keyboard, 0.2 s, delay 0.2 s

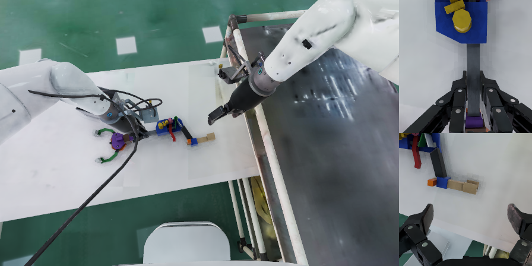R 109 628 260, -26 97 -1, 89 24 39, 96. L -182 771 248, 20 98 4, 26 -1 -96, 16. Camera 809, 5 95 32, 100 -5 0

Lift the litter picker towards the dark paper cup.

L> x16
